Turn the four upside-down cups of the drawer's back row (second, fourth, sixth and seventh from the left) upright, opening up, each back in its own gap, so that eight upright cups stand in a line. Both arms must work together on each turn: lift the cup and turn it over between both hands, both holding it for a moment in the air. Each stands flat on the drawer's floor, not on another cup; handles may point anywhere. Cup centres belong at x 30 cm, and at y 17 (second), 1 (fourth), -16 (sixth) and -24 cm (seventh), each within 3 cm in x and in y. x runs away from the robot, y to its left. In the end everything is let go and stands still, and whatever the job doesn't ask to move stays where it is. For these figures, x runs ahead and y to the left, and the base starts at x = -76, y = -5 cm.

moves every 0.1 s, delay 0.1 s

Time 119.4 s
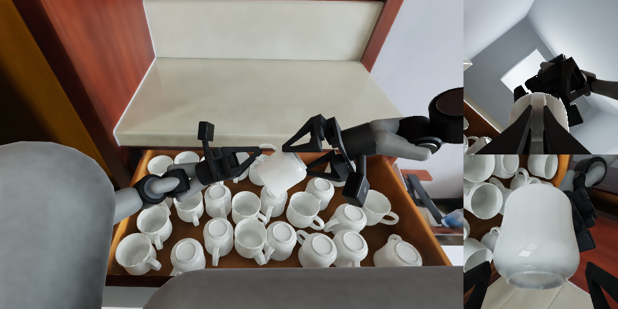C546 R533584335420558517441420494088e617518268 L518584342588453508468429438009e422571274

hold
R514494503499501500500 L501501500503501502492
R528489505 L503502499506503504492
R524491506500502499500 L503501499505503503492
R525495503497505498500 L503500498505504502492
R530497499493508498500 L504500497508505503492
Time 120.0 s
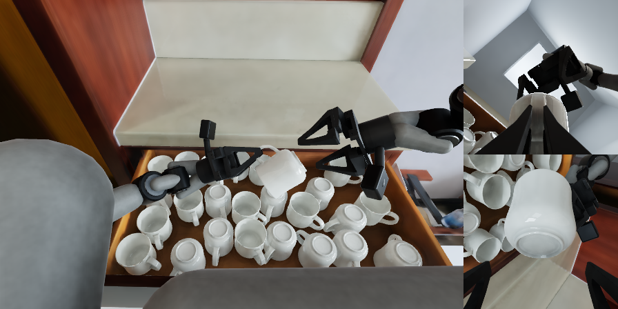C546 R541582336421559518440420497088e617516265 L519586342590457504470430435009e422571275

R541499501492511496500 L505500497509505503492
R528500501495507497500 L502499498506503502492
R525502498495505498500 L503499498507504502492
R531504496494506498500 L504501498509506504492
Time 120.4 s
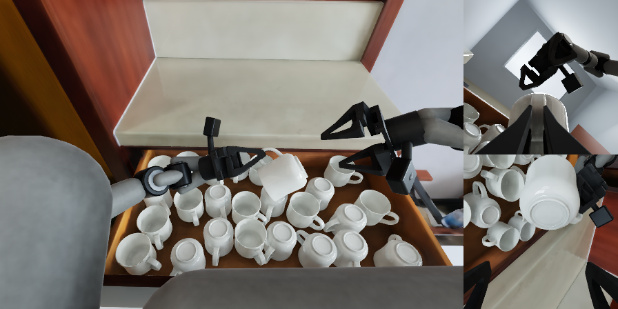C546 R552580337425562522438422510088e617512260 L520587341592461496469435430009e423571278

R540505497493508497500 L505501499511506504492
R529503498495506498500 L503499499508504503492
R527504497496505498500 L504500498507504503492
R531505495494506498500 L504502498509506504492
